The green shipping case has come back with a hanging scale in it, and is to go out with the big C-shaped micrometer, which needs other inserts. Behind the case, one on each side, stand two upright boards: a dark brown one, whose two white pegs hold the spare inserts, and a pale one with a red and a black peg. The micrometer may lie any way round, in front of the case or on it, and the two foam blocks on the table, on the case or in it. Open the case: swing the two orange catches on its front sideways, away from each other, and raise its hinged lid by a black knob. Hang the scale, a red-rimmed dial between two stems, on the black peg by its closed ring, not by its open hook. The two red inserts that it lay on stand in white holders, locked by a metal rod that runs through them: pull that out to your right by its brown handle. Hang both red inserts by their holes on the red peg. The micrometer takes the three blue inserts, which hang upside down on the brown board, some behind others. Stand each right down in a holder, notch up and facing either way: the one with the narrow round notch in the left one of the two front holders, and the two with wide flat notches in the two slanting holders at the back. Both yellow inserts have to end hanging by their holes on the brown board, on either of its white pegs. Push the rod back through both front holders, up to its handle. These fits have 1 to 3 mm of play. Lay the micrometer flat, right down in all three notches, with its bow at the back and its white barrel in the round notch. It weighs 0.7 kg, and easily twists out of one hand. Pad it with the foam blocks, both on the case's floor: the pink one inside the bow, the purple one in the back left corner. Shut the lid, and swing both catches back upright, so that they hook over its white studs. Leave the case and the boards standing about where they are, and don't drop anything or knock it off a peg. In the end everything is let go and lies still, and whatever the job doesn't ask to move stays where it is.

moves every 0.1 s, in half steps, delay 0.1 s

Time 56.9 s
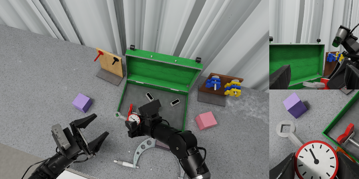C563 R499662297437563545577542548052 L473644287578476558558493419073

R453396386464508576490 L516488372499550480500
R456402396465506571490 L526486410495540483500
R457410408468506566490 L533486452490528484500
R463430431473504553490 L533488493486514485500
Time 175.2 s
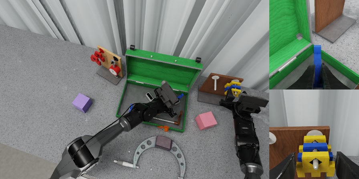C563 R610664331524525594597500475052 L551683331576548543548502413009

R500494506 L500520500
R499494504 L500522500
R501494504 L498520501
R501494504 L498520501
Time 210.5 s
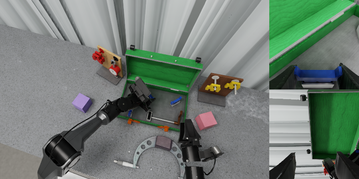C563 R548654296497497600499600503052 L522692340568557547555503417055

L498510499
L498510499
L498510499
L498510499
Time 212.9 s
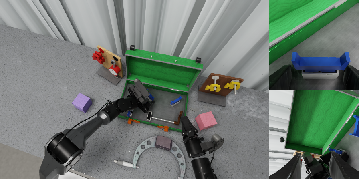C563 R549661300484520597536592487037 L520698340566560545556501417071

R518550528457484424500 L508446500505500495500
R520546528457482424500 L504434501
R519544526459484424500 L497428495
R516544523460484422500 L489426490
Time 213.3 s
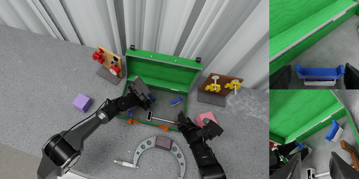C563 R551668304488545588570567476037 L521692340567558546556501417071

R518544522463490423500 L466430482501498502520
R520542522466492420500 L445434479501494502520
R522542519472498433500 L403456478499484502510
R525538516480502447500 L373480480497478503500
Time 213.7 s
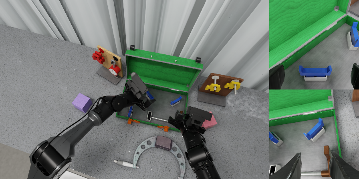C563 R553676309503564577594524476037 L517680336567559545555501416090

R527532509487506468500 L355498483495472505500
R526526505493508483500 L351504484495472505500
R525510500496510493500 L353504483495472505500
R523498494499510496500 L353506483496472507500
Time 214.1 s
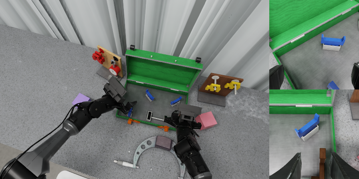C563 R554684313515568571598501479037 L492674331559561552566500425091

R521490492499508498500 L354512481494472508500
R520486490501508498500 L354516481492472508500
R522486490499508496500 L354520479490472509500
R522488490499510496500 L354522481488472509500
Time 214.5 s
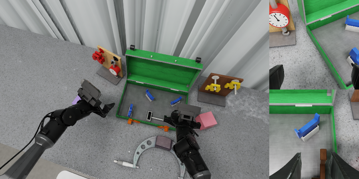C563 R553684314515568572598501479037 L467671326549564559576501435091

R522490488499508496500 L354524481487474507500
R516488492499506498500 L354528481487474507500
R511490495 L381540490487480507500
R507496496 L413552500489484505500
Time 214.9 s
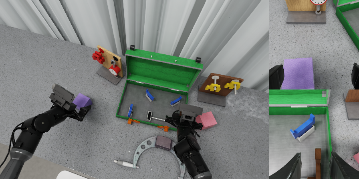C563 R555683313518568571597500476037 L442670321537567564585503447091

R504500499 L456560512490490501500
L486562518491494498500
L497550521493496498500
L497542521493496498500
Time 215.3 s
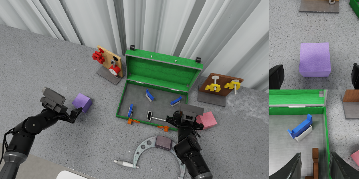C563 R556683312519568571597499475037 L435673320533568565587504451091

L497540519491496498500
L496542518491496498500
L496542518489496499500
L496540518489496499500
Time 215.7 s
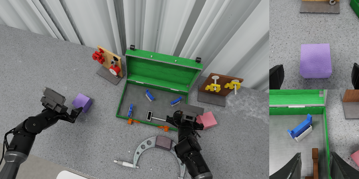C563 R556683312519568571597499475037 L435674321533568565587505451091

L497534513491496498500
L500520508495496497500
L501510504
L502504499
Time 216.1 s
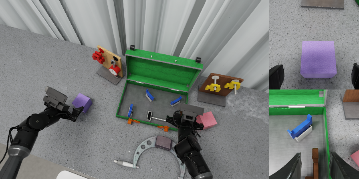C563 R556683313519568571597499475037 L434678323533570563588502452091

hold
hold
hold
hold
hold
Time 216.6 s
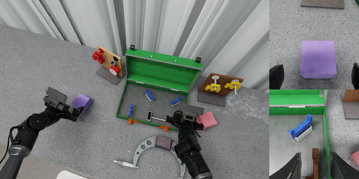C563 R556683313519568571597499475037 L435679323533570563588502453091

R502512506 L505516509
R501524512 L511534520
R503534518 L514548527
R501542520 L514550529
R501540518 L514544527
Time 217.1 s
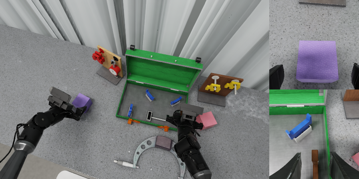C563 R557686314519568570597499475037 L436684325533571563588500453091

R500538516 L513538526
R499532513 L509528518
R500526508 L507520513
R501518504 L506508507
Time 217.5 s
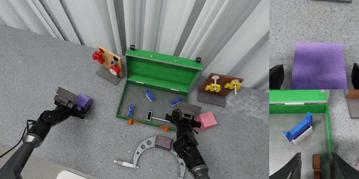C563 R557690317519568571597499475037 L438691329532570563589500454091

R500512500 L505502503
R499510498 L504498499
R499508498 L503496497
R499510498 L503496497
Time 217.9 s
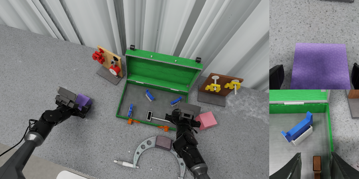C563 R557691317519568571597500475037 L438692330532570564589501454091

R499510498 L503496497
R499508498 L503496497
R499504498 L503498497
L503498497
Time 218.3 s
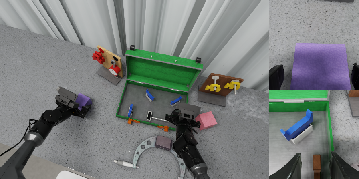C563 R557692317519568571597499475037 L438692330532570564589502454091

L503498497
L503498497
L503498497
hold
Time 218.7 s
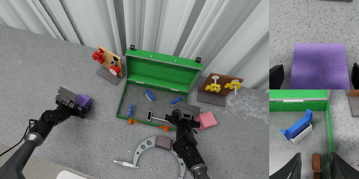C563 R557692317519568571597499475037 L439693330532570563588502453091

hold
hold
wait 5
R500500500500500500464 L498500501500500500460
R500500500500500500464 L500500500501500502460
